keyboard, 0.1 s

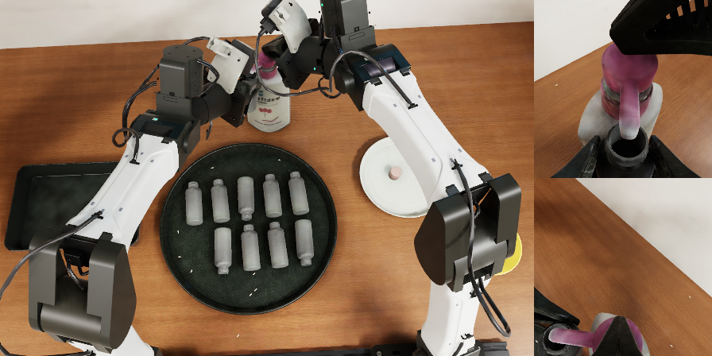R -11 636 494, -71 51 49, 57 0 82, 0. L -45 681 460, 57 49 66, 78 -6 -63, 30. Camera 891, -2 93 37, 100 2 0

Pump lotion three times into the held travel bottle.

R> a2 r10 w2 i2 j1 L> x30
